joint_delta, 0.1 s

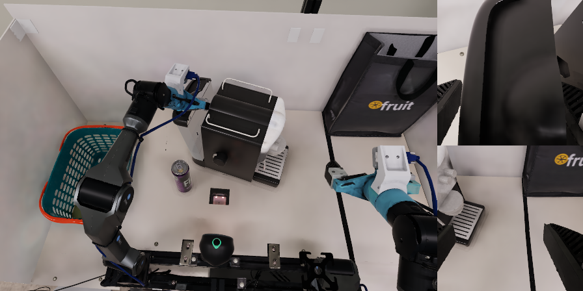R joints -3 41 -68 0 70 -3, 206 -291 493, 79 -2 -62, 1 -100 5, 93. L joints -15 101 -99 -10 55 6, 465 141 386, 55 -27 -79, -31 -95 11, 83. Camera -93 28 1072, 51 2 -86, 5 -100 1

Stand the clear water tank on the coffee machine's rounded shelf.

L505497502504505503500
